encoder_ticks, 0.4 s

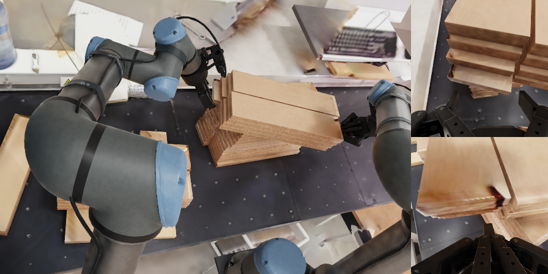R joints -139 -103 -94 -92 127 -121, 344 -659 233, 28 59 -75, 90 -43 0, 1. L joints -115 -117 -86 -51 54 62, 522 -258 221, -4 -63 -77, -100 5 0, 86. Camera -100 216 1007, 47 -41 -78, -27 -91 32
464,874,977,998,3493,668,1,739,722,1070,1472,2664,2752,86

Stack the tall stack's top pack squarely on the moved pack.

489,881,910,1074,3500,696,1,725,692,1058,1523,2664,2745,86
